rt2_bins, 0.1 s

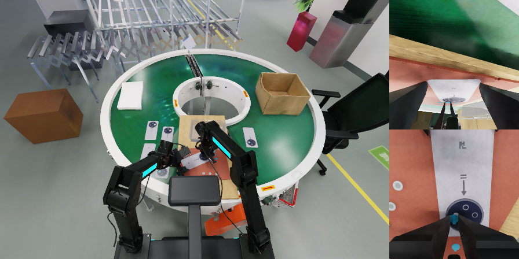R 406 -57 79, -1 1 -100, 92 39 0, 11. L 368 55 70, 29 -59 -76, 90 44 1, 74. Camera -104 27 922, 64 -2 -76, -1 -100 2

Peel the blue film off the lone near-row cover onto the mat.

0 131 116 129 128 128 123 255 128 128 128 128 128 128 78
